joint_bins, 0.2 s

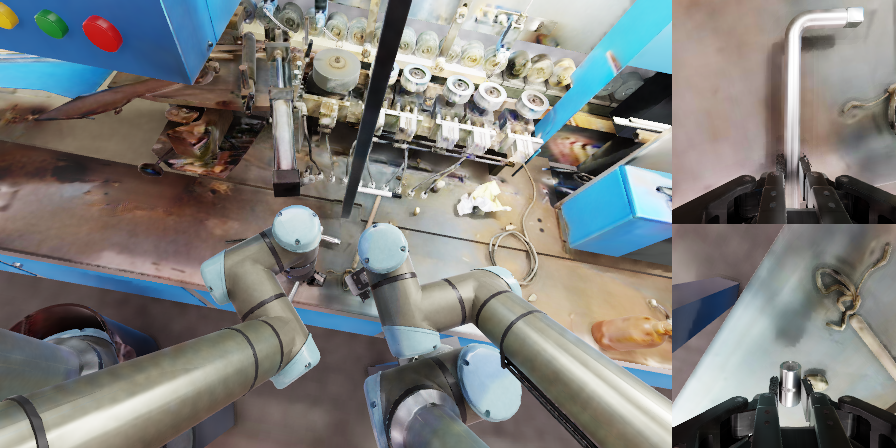R joints 94 -112 154 -136 -110 78, 241 -242 66, 9 -32 -94, 96 28 0, 23. L joints 22 -82 133 -142 -89 146, 282 -23 31, 2 -1 -100, -54 -84 0, 15. Camera 70 1 768, 42 -18 -89, -19 -98 10

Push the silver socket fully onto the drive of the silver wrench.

96 89 126 154 155 63 0 123 116 133 125 134 123 1
